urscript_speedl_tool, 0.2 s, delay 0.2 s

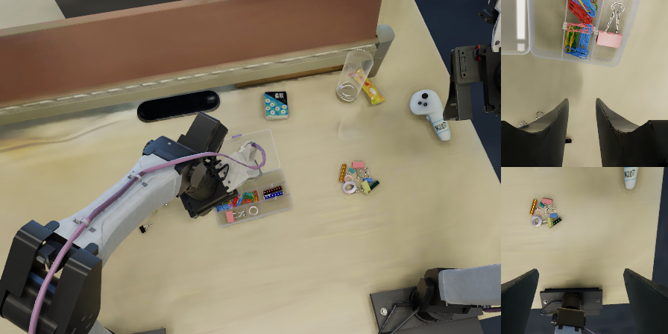R 355 551 328, -6 90 44, 99 0 13, 87. L -98 801 245, 24 97 6, 43 -5 -90, 27. Camera 868, 0 92 38, 100 0 0

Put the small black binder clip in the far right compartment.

speedl(in_tool([0.000, 0.000, 0.000, 0.00, 0.00, 0.00]), a=5) # right
rq_move(0) # right
speedl(in_tool([-0.133, -0.020, -0.026, 0.02, -0.02, -0.10]), a=5) # left
rq_move(173) # left
